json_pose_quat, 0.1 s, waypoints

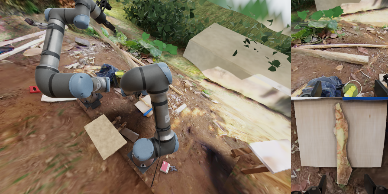R 357 80 81, -7 0 -100, -100 1 7, 66. L 380 391 610, 48 -1 -87, 1 -100 1, 87. Camera -111 -463 1264, 36 37 -86, 72 -70 0
{"right": {"position": [0.357, 0.080, 0.081], "rotation": [0.028, 0.704, -0.709, -0.025], "gripper": 0.066}, "left": {"position": [0.380, 0.391, 0.610], "rotation": [0.006, 0.968, 0.005, 0.250], "gripper": 0.087}}

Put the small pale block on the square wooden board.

{"right": {"position": [0.371, 0.066, 0.081], "rotation": [0.029, 0.675, -0.737, -0.027]}}
